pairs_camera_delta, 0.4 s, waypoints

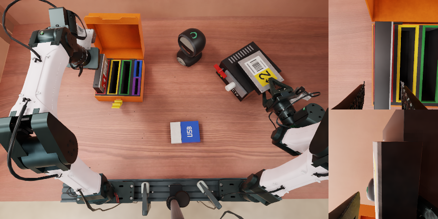R 385 -92 732, -29 -86 42, 8 42 90, 51. L -255 -166 707, 3 -3 100, 100 5 -3, 38. Camera 787, -2 -31 -95

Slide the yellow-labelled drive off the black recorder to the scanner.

R: position x=+4 y=-1 z=+4 rotation rx=-0.8 ry=+0.1 rz=+1.8 grip=-1 | L: position x=+0 y=+0 z=+0 rotation rx=-0.1 ry=+0.0 rz=+0.0 grip=+1
